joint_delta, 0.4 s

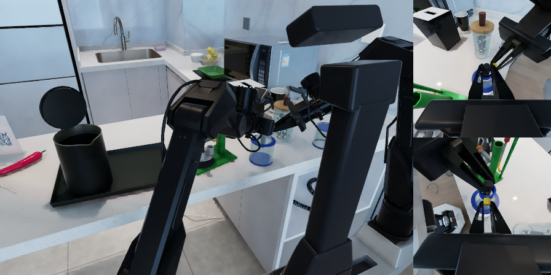R joints 2 103 -50 -5 48 -46, 354 -184 127, 36 77 -53, 91 -41 3, 12. L joints -50 129 -82 -30 -10 6, 365 -149 150, 45 -83 -33, -88 -48 0, 17. Camera -278 333 533, 80 -34 -49, -39 -92 0

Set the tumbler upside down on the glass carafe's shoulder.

R500501502497500500513 L500500500500500500512
